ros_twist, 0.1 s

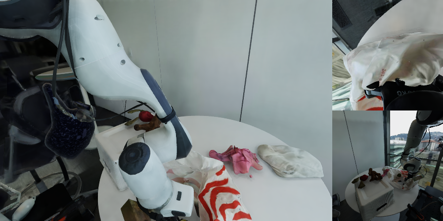R 398 -161 50, 23 -8 -97, 27 96 -1, 59. Camera 194 -377 605, 61 67 -43, 71 -70 -8

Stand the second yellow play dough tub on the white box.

twist: {linear: {x: 0.000, y: 0.000, z: 0.000}, angular: {x: 0.00, y: 0.00, z: 0.00}}
gripper: {position: 0.060}
